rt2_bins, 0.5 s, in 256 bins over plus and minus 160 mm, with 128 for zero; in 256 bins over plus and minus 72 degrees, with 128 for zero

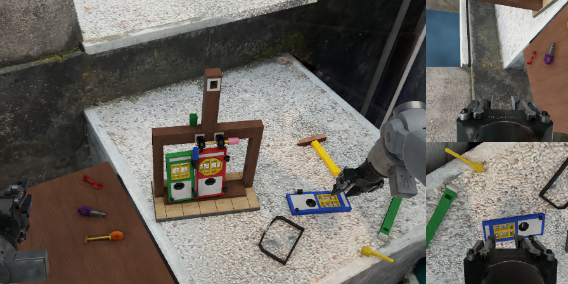R 656 -399 64, 31 15 -94, 0 99 16, 35. L 578 270 185, 94 0 -34, -34 0 -94, 36. Camera 2 3 869, 71 -10 -69, -7 -100 7

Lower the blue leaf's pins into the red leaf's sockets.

0 128 112 124 115 133 134 167 128 128 128 128 128 128 165
